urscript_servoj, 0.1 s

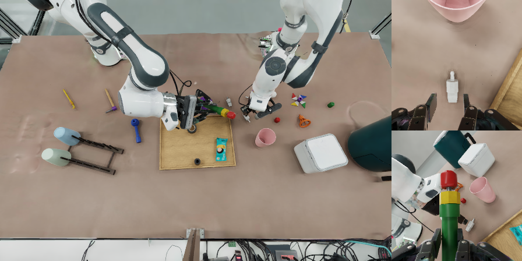R joints 21 30 22 -96 70 134 -65, 489 84 261, -19 86 -48, 74 -20 -65, 24. L joints -14 10 -16 -141 9 152 -65, 418 286 72, 1 0 -100, 47 -88 0, 39. Camera 829 28 933, -34 -2 -94, 0 100 -2
servoj([0.3655, 0.5245, 0.3859, -1.6789, 1.2166, 2.3428, -1.1298]) # right
rq_move(184) # right
servoj([-0.2426, 0.1703, -0.2867, -2.4670, 0.1573, 2.6568, -1.1336]) # left
rq_move(139) # left

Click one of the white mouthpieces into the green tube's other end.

servoj([0.3594, 0.5189, 0.3887, -1.6837, 1.2160, 2.3379, -1.1298]) # right
rq_move(254) # right
servoj([-0.2461, 0.1959, -0.2804, -2.4603, 0.1741, 2.6724, -1.1454]) # left
rq_move(141) # left
